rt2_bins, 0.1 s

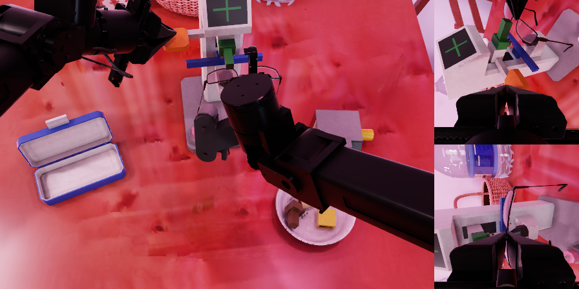R 409 -37 187, 91 13 -40, -40 -5 -92, 2. L 453 78 244, 57 -60 -56, -38 41 -83, 0. Camera 0 0 711, 48 1 -88, 2 -100 0

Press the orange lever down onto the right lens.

0 132 126 128 131 128 128 255 128 128 128 128 128 128 255
